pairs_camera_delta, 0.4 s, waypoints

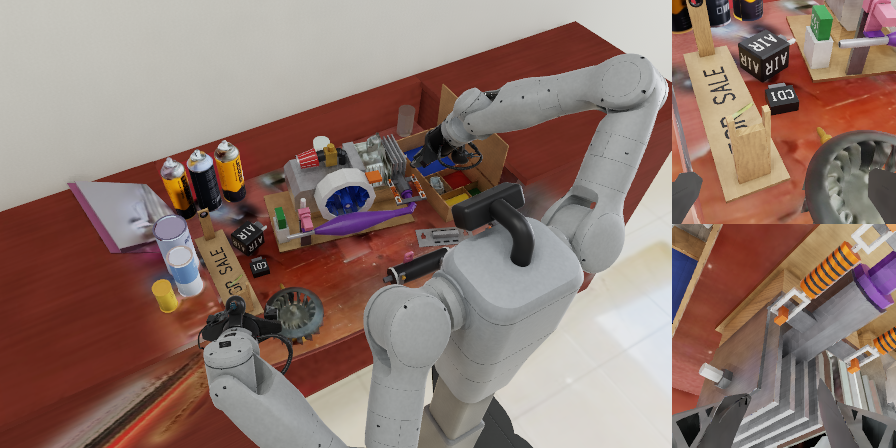R 213 -167 1459, -42 31 85, -53 68 -51, 38. L -185 176 1142, -6 -25 97, 99 -10 4, 82. Camera 1178, 0 -65 -76

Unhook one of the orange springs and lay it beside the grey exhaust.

R: position x=-43 y=-17 z=-1 rotation rx=-0.6 ry=+8.5 rz=+15.0 grip=-1
